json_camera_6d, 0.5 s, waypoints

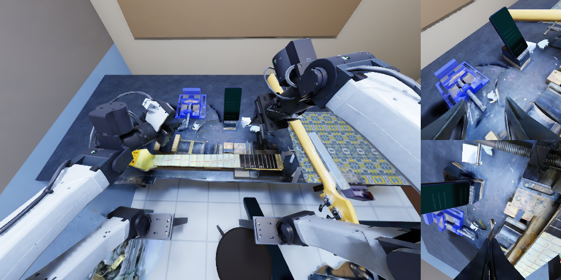R 152 -65 443, -20 14 97, 20 97 -10, 3. L -124 -70 464, 56 -45 69, 71 69 -13, 40. Camera 570, -2 -50 -87
{"right": {"position": [0.152, -0.065, 0.443], "rotation": [0.959, -0.171, 0.224, 0.198, 0.975, -0.104], "gripper": 0.003}, "left": {"position": [-0.124, -0.070, 0.464], "rotation": [0.420, -0.561, -0.713, 0.711, 0.692, -0.126], "gripper": 0.040}}

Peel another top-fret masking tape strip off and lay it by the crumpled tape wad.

{"right": {"position": [0.088, -0.091, 0.445], "rotation": [0.886, -0.260, 0.384, 0.312, 0.947, -0.080], "gripper": 0.000}, "left": {"position": [-0.088, -0.077, 0.462], "rotation": [0.432, -0.389, -0.814, 0.606, 0.794, -0.058], "gripper": 0.040}}
